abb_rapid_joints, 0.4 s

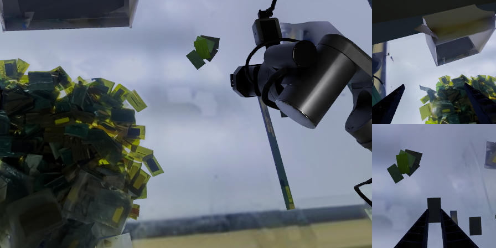R joints -43 -36 39 -97 -29 85 -44, 455 -180 58, 43 -5 -90, 4 -100 7, 20. L joints -4 29 24 -127 47 73 103, 445 320 227, 81 -21 -55, -27 -96 -3, 103. Camera 159 193 847, 26 -27 -93, -15 -96 24
T_ROB_R: MoveAbsJ [-42.6,-36.1,38.7,-97.2,-29.2,84.5,-43.9], vmax, fine, tool0;
T_ROB_R: g_MoveTo 20.4;
T_ROB_L: MoveAbsJ [-3.7,29.2,24.5,-126.9,47.4,73.1,102.7], vmax, fine, tool0;
T_ROB_L: g_MoveTo 103.4;

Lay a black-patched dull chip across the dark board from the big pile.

T_ROB_R: MoveAbsJ [-39.8,-38.8,37.6,-101.0,-30.3,84.4,-43.9], vmax, fine, tool0;
T_ROB_R: g_MoveTo 14.2;
